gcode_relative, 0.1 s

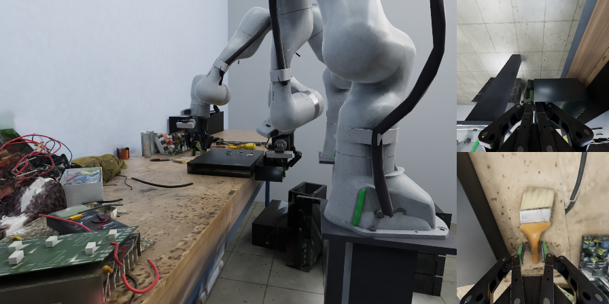R 590 -230 12, 3 13 -99, 98 -21 0, 44. L 202 -81 -2, -1 -30 -96, 100 3 -2, 3. Camera 98 987 275, 27 -94 -19, -96 -28 0

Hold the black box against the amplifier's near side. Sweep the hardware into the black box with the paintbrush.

T1 G91 G1 X-0.3 Y0.1 Z0.7 A0.0 B0.0 C0.0 S2.9
T2 G91 G1 X0.0 Y0.0 Z0.0 A0.0 B0.0 C0.0 S0.0
